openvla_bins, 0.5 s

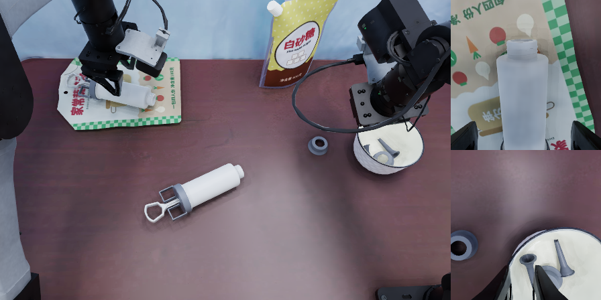R 253 -60 595, 8 19 98, 99 -16 -5, 19. L -196 -140 647, 1 51 86, -24 84 -49, 66. Camera 584, 3 -49 -87

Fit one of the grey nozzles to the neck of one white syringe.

159 129 129 93 119 108 49 128 128 128 128 128 128 169
